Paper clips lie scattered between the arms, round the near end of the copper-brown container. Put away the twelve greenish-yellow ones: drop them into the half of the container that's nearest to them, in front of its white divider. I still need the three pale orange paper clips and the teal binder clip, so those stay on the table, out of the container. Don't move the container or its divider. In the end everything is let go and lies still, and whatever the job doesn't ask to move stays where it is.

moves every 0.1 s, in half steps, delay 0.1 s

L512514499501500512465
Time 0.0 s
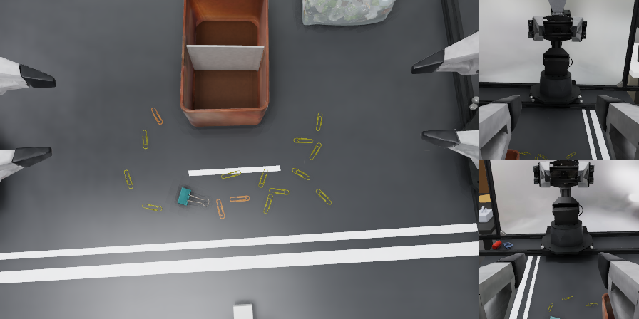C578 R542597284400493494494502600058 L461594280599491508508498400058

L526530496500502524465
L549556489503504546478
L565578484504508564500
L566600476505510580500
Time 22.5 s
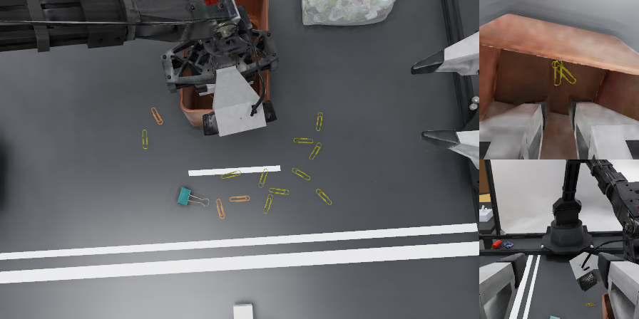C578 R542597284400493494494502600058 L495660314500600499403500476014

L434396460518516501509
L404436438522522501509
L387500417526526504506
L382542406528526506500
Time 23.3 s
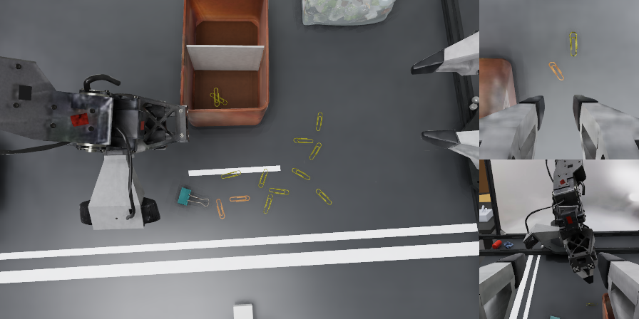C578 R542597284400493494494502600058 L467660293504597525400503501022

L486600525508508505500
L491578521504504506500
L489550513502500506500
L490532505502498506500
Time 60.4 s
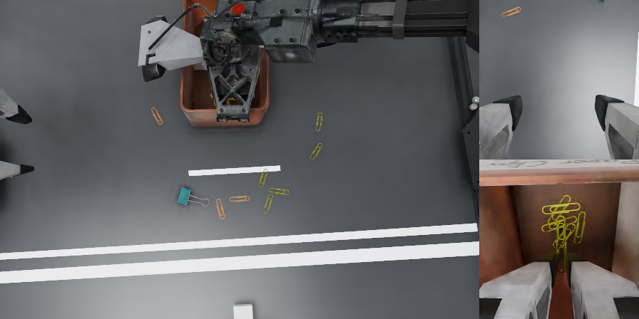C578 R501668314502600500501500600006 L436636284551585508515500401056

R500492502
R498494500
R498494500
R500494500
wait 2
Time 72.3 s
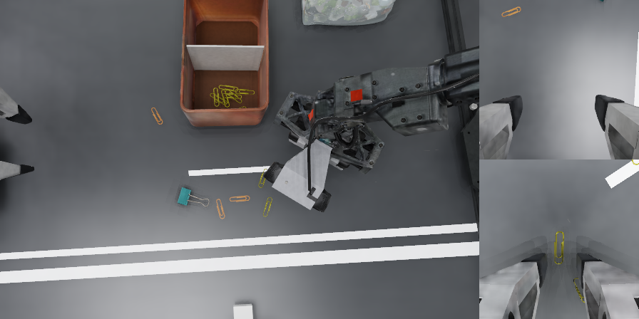C578 R534676293501600501414500551023 L436636284551585508515500401056

hold
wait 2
R500510500500506500500
R502520500500512500500
R502522500500508500500
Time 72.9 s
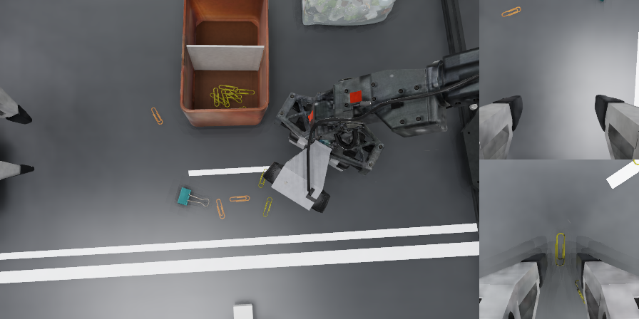C578 R534678293501600501416500554023 L436636284551585508515500401056

R502518500
R500512498
R502512500
R502510500500500500494
R502510498500500500494
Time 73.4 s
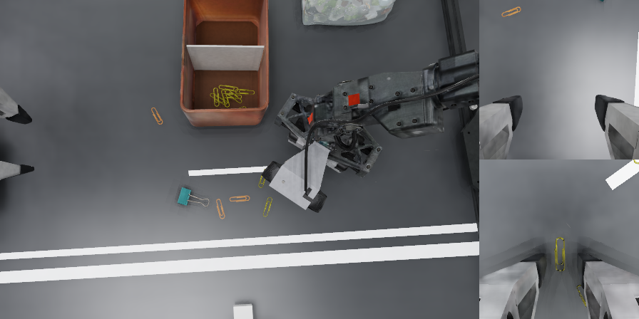C578 R534678293500600501416500554022 L436636284551585508515500401056

R500510500500500500487
R500510500500500500489
R502508500500502500485
R504504502498502500490
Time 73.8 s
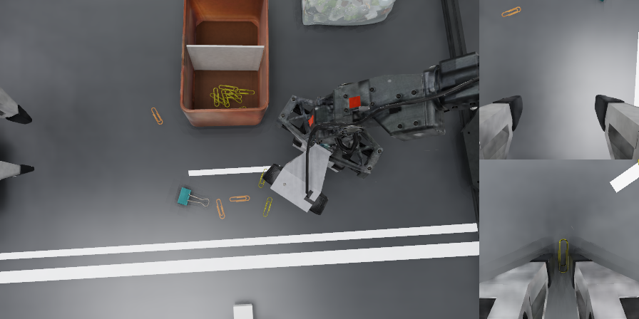C578 R534678292500600501416500554006 L436636284551585508515500401056

R502488504
R502470502
R498426506500494500500
R483382511500486504496
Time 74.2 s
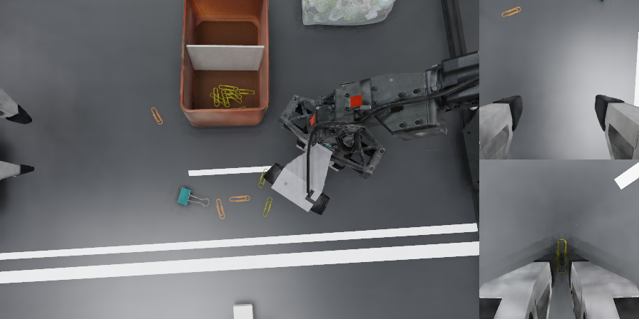C578 R536675292503600501416502553006 L436636284551585508515500401056

R458358523500474506496
R444354536500468504496
R416378557500464504496
R395398571500462504496
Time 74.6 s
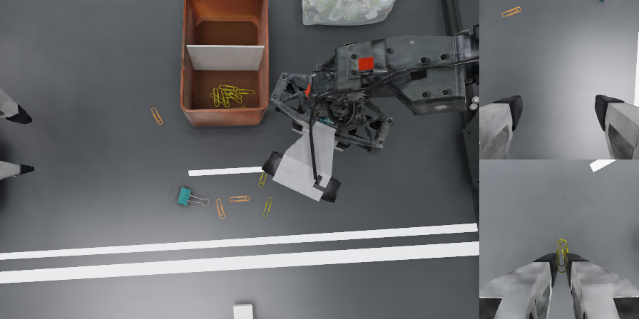C578 R528653296502600500407502536006 L436636284551585508515500401056

R381440581500462504496
R376468586500464502496
R393518575500468502496
R412556564500472504496
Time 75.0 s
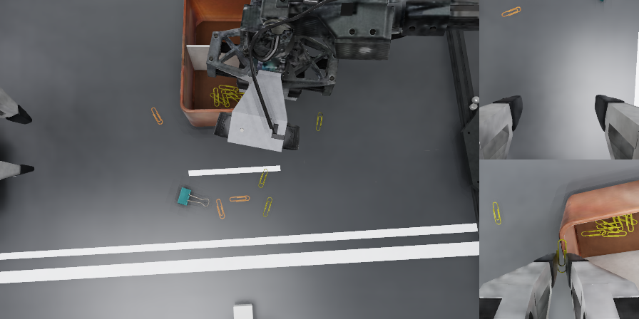C578 R508649309503600500401503513006 L436636284551585508515500401056

R441578542502478506496
R462582528502484506496
R479558515502492506496
R491540509
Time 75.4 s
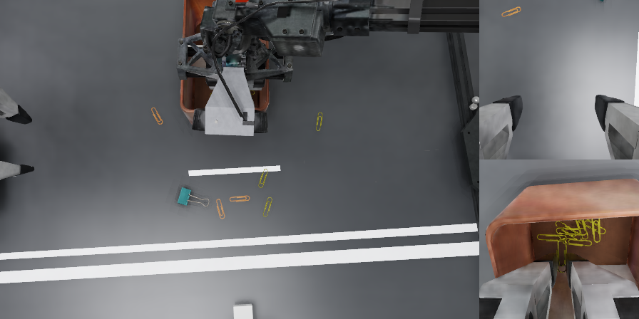C578 R500664314501600501400501502006 L436636284551585508515500401056

R495514508
R497500508
R500492506
R501492508
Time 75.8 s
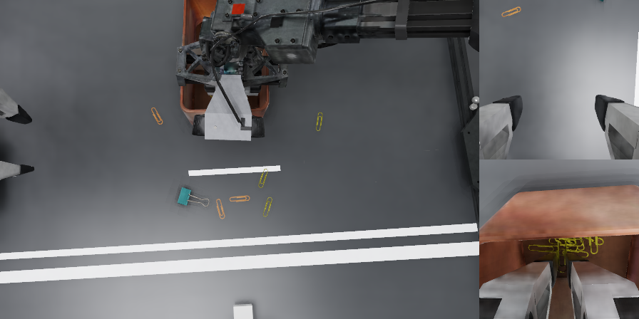C578 R500667314501600501400501501006 L436636284551585508515500401056

R499492510
R499490508
R500492504
R500492500
R498492500
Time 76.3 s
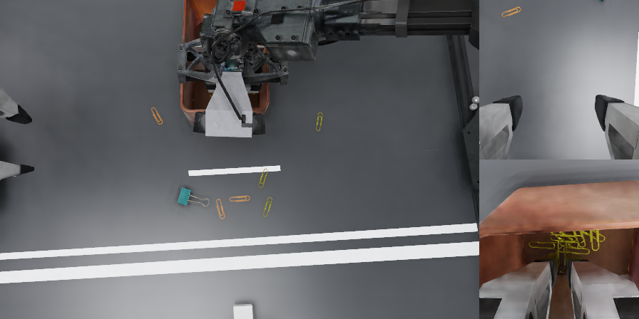C578 R500667315501600501400501501006 L436636284551585508515500401056

R498492502
R498494500
R498494500
R498496500
R498496500
hold
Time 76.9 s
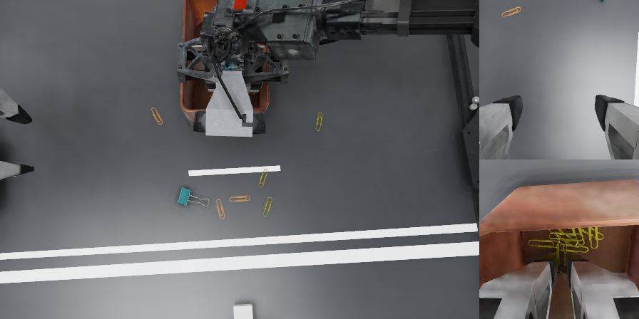C578 R500666315500600501400500501006 L436636284551585508515500401056

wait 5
R500480498500500500514
R502464500500500500508
R508420497500502500505
R514386495500504502500
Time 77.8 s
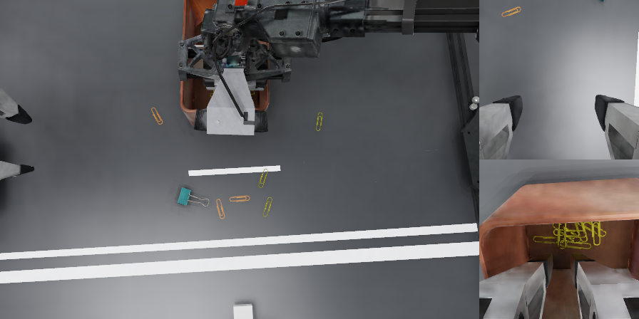C578 R501658314502600501400501502014 L436636284551585508515500401056

R545396485500506502510
R574426479500510500510
R608484469500510498507
R631524464498512498500
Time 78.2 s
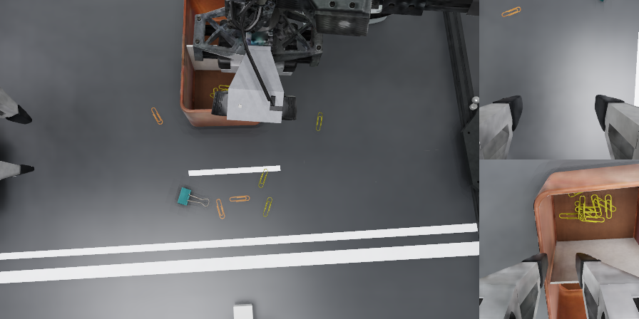C578 R512646312500600501400500506023 L436636284551585508515500401056

R637558461500512498500
R637574461498512498500
R606592467500510496500
R578602475500508496500
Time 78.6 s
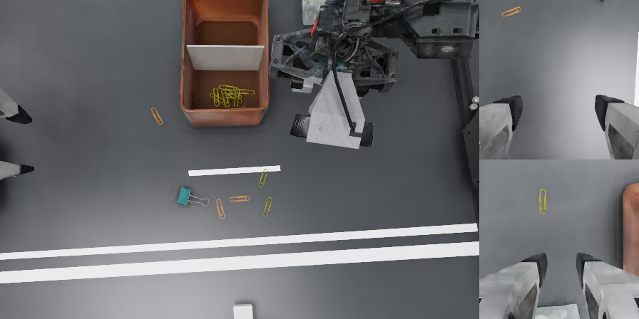C578 R536657307499600501401499515023 L436636284551585508515500401056

R531610484498506496500
R497612492
R488594495498502494500
R494574498498502494500
